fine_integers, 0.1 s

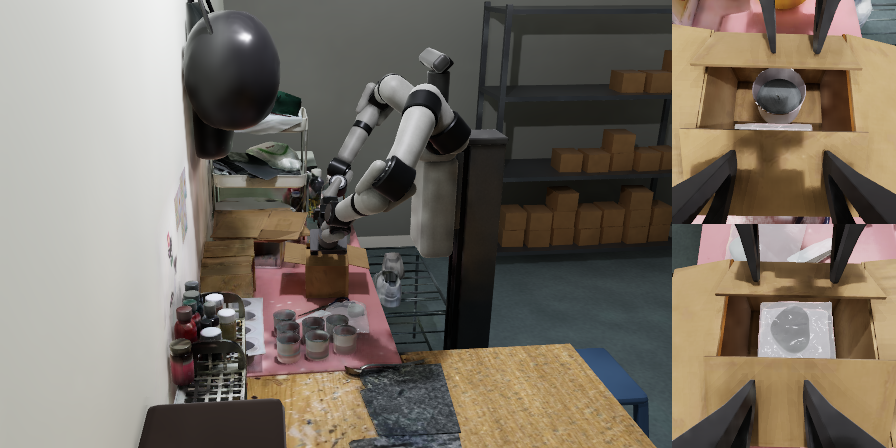R 260 -138 136, 4 72 -69, 100 -6 0, 30. L 277 -43 136, -5 -70 -71, -100 6 1, 56. Camera 453 1796 897, -10 -93 -34, -99 11 0
26015,-13826,13621,-18073,-17019,-7682,2955,27712,-4347,13560,17016,-18062,6901,5588

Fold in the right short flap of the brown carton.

26101,-13560,13409,-18093,-17078,-7698,3046,27899,-4639,13304,17090,-18059,6908,5527
